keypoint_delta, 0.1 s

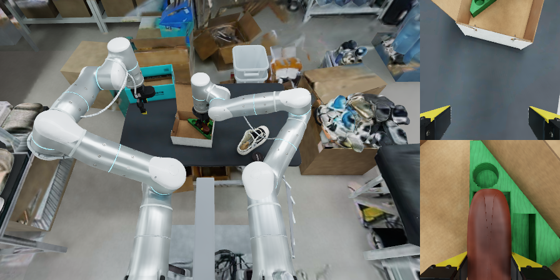R -66 1202 859, -1 100 1, 71 0 70, 43. L -409 996 857, 0 100 0, 12 0 -99, 85. Camera 1266, -2 85 53, 100 2 0

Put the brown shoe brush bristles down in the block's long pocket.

R501505499530500530469500470 L500500500501499496499499504
